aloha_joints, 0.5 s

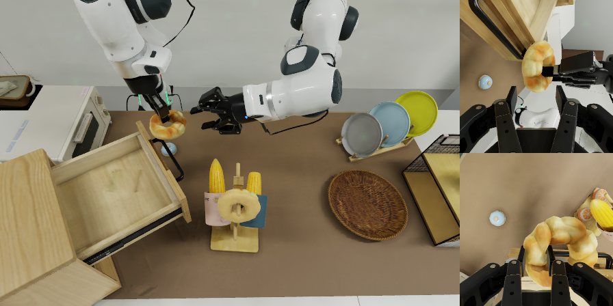R joints 10 4 2 -86 11 90 -112, 546 -199 348, -4 18 -98, 82 57 7, 31. L joints -22 26 -5 -68 -59 101 1, 590 -88 382, -20 -85 -48, -16 -46 88, 54. Camera 1072 -31 892, -59 3 -81, 2 100 2
[-0.381, 0.462, -0.086, -1.180, -1.037, 1.759, 0.017, 0.62, 0.180, 0.074, 0.035, -1.494, 0.200, 1.567, -1.947, 0.35]

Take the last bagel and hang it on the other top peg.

[-0.432, 0.495, -0.094, -1.169, -1.012, 1.787, -0.033, 0.62, 0.181, 0.072, 0.041, -1.476, 0.216, 1.533, -1.957, 0.00]
